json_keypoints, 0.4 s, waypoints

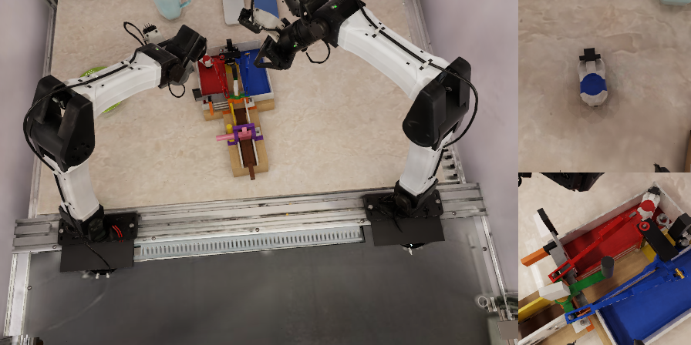R 347 -51 197, 14 64 -76, 90 -40 -17, 33. L 419 199 84, 60 30 -74, 45 -89 1, 57. Camera -143 -11 912, 28 -2 -96, -8 -100 0
{"right": {"points": [330.2, -128.0, 287.8, 323.2, -40.8, 201.5, 371.0, -62.2, 192.4]}, "left": {"points": [346.7, 162.7, 172.6, 436.3, 164.3, 84.0, 401.7, 232.9, 83.6]}}

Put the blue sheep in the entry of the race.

{"right": {"points": [330.2, -128.0, 287.8, 323.5, -40.9, 201.5, 370.7, -62.1, 192.4]}, "left": {"points": [348.1, 166.3, 170.5, 440.7, 173.1, 85.2, 403.7, 240.8, 85.4]}}
